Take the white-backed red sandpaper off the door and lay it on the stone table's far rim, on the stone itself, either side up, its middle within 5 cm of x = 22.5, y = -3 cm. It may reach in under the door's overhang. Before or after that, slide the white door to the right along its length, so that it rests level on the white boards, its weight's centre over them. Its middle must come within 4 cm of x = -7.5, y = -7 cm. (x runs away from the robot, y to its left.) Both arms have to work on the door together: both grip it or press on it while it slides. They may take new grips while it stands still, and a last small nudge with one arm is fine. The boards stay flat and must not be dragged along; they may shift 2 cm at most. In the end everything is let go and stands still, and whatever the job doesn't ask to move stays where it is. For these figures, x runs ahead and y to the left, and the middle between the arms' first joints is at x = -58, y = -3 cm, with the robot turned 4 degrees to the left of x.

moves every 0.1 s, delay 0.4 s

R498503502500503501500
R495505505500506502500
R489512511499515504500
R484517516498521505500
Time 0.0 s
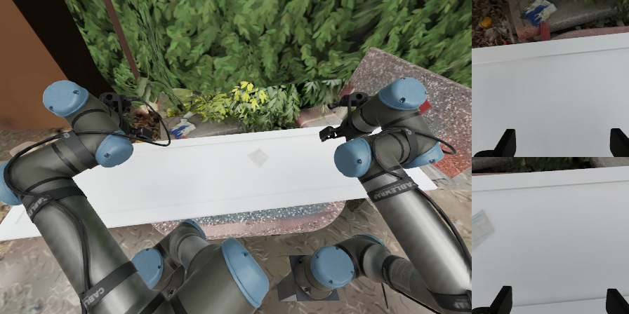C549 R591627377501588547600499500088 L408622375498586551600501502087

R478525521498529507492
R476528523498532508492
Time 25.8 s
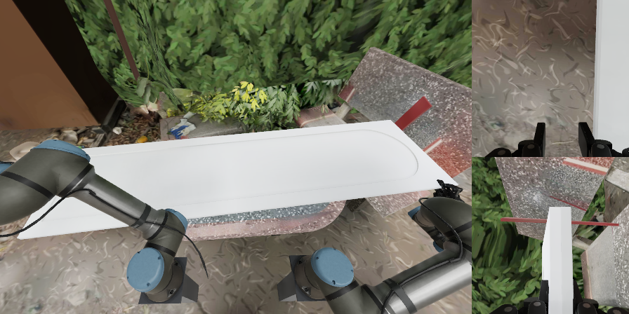C549 R752702378521507598499600493021 L256708359499600500599501511035

R507499500 L512500505
R506499500 L510500504
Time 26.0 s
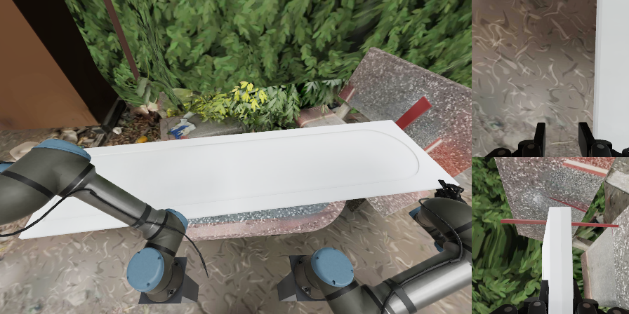C549 R754702378521507598499600493021 L257708359499600500599501511035

R505499500 L509500504
R502499499 L507500504
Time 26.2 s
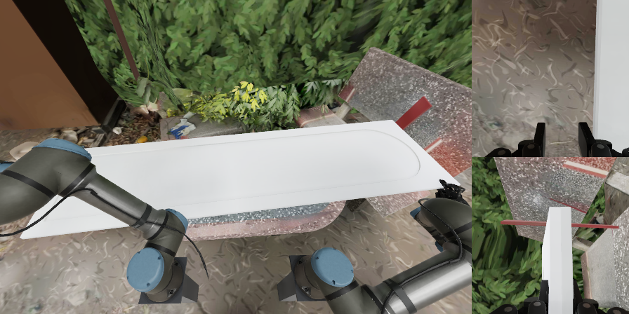C549 R755702378521507598499600493021 L258708359499600500599501511035

L505500504
L505499504
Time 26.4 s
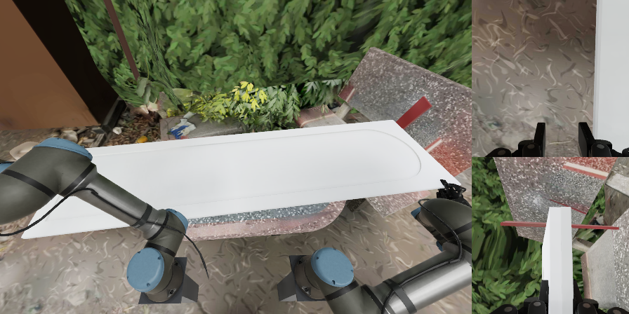C549 R756702378521507598499600493021 L260708359499600500599501511035

L505499503
L505500503
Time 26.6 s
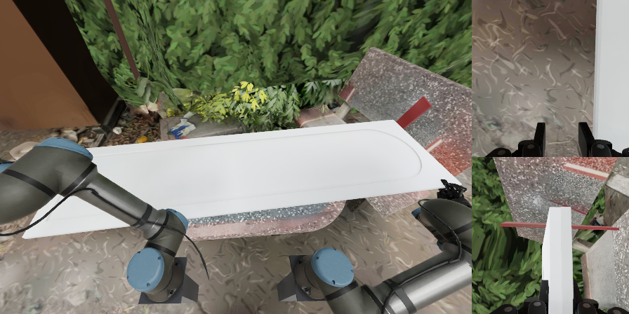C549 R757702379521507598499600493021 L260708359499600500599501511035

L504500503
L504500503
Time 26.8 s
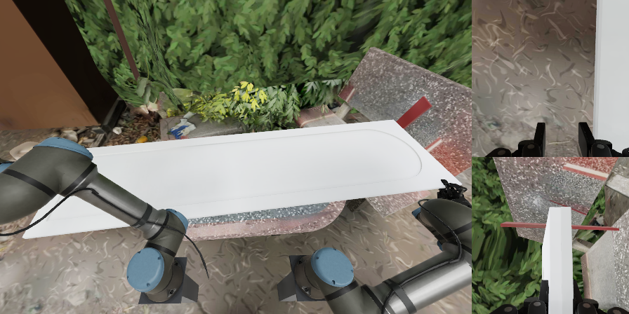C549 R757702379521507598499600493021 L260708359499600500599501511035

L505500503
L505500503
L504500503
L504500503
L505500503
L505500503
R500500499 L503500503
R500501499 L502500503
R500501499501500500514 L500500503
R500501499501500500510 L498500503
R500501498500500501522 L496495502
R500500498500500501517 L495489501
R500499498500500500525 L495475499500500500506
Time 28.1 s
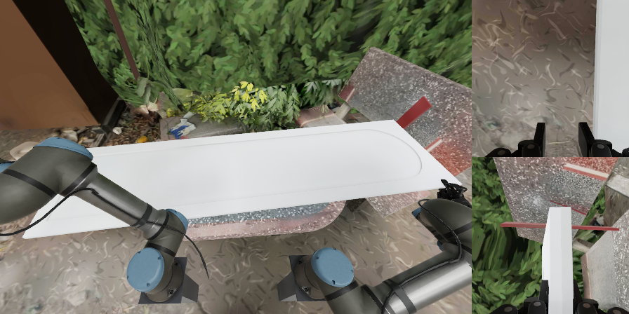C549 R757702379521507598499600493021 L260708360499600500599501511035

R500497499500500500515 L494464497500500500506
R498499493500500500515 L496453495500500500517
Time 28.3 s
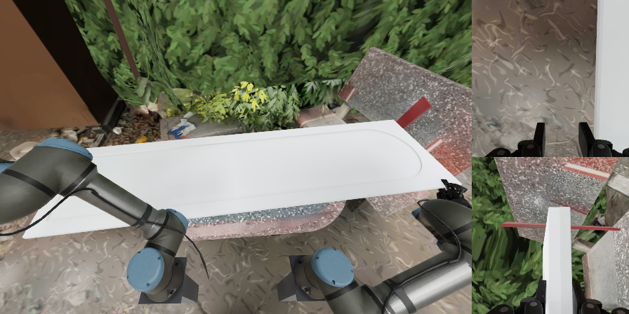C549 R757702379521507598499600493030 L260708360500600500599500511035

R497498487 L498450493500500500512
R494495472500500499505 L501451493500500500521
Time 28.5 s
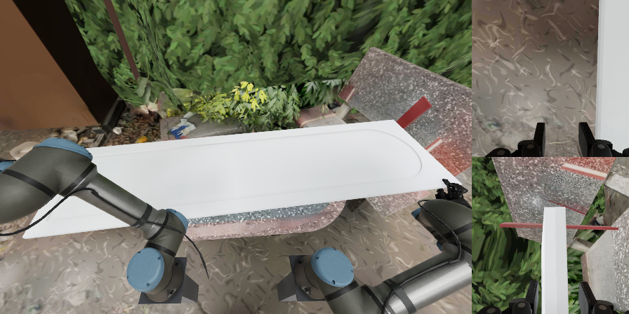C549 R757703378521507598498600493043 L259706360500600500599500511035

R492494461 L501453493500500500511
R490494453500500499507 L501464495500500501513
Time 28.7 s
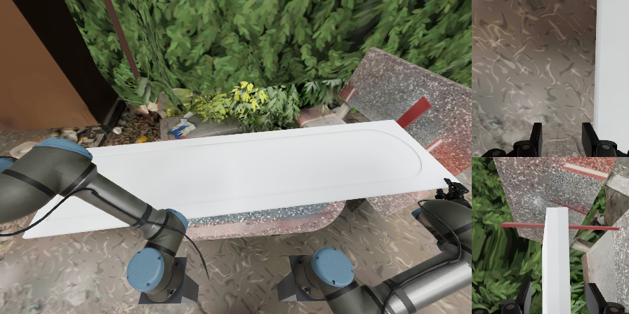C549 R757703378521507598498600493057 L258699359500600500599500511041

R491494453 L500475496
R493495464500500500505 L500488499
